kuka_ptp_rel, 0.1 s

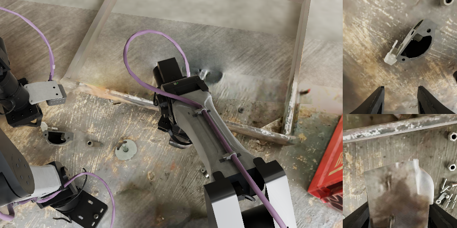R joints 49 115 88 -57 7 44, 280 57 93, 15 -2 -99, 8 -100 3, 52. L joints 54 75 53 -68 0 87, 116 391 127, -2 -1 -100, -54 -84 2, 32. Camera 23 -50 796, 36 21 -91, 49 -87 0

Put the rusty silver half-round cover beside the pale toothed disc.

R: PTP_REL {A1 2.06, A2 -0.61, A3 -1.84, A4 0.96, A5 0.40, A6 1.98}
R: GRIP(12.1)
L: GRIP(32.4)
